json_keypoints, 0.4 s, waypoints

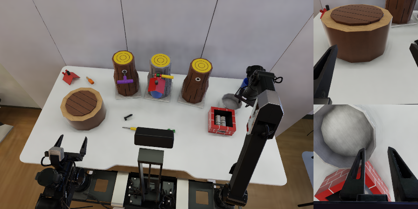R 414 -408 90, 21 -14 -97, -56 -83 0, 31. L 124 337 123, 100 3 -1, 3 -100 1, 96. Camera -154 -17 865, 55 4 -83, 10 -99 3
{"right": {"points": [389.0, -390.7, 206.6, 428.4, -386.8, 90.4, 399.5, -428.9, 90.5]}, "left": {"points": [3.7, 333.6, 124.0, 125.2, 278.6, 123.1, 122.2, 394.8, 122.4]}}

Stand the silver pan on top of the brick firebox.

{"right": {"points": [397.8, -399.0, 164.0, 436.4, -392.0, 47.8, 410.9, -435.8, 47.8]}}
